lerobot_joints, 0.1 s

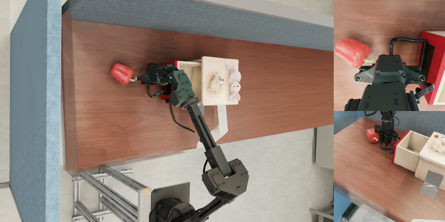R joints 11 37 -10 0 61 10, 408 79 30, 1 -1 -100, 1 -100 1, 14. Camera 356 493 762, -5 -55 -83, 1 -83 55
{"j1.pos": 10.9, "j2.pos": 37.1, "j3.pos": -10.3, "j4.pos": 0.4, "j5.pos": 60.8, "j6.pos": 9.7, "grip.pos": 27}

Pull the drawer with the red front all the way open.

{"j1.pos": 11.9, "j2.pos": 37.0, "j3.pos": -10.5, "j4.pos": 0.3, "j5.pos": 61.0, "j6.pos": 10.4, "grip.pos": 25}
